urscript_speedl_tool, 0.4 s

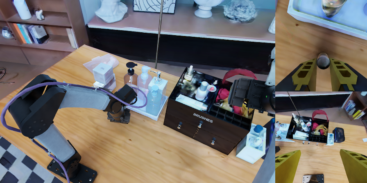R 304 314 272, 32 71 62, 92 -7 -39, 93. L -77 678 466, 6 93 36, 99 -1 -15, 25. Camera 705, 0 72 69, 100 0 0

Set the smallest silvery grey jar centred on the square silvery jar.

speedl(in_tool([0.000, 0.000, 0.000, 0.00, 0.00, 0.00]), a=5) # right
rq_move(0) # right
speedl(in_tool([0.030, -0.001, -0.067, -0.06, 0.08, 0.00]), a=5) # left
rq_move(255) # left
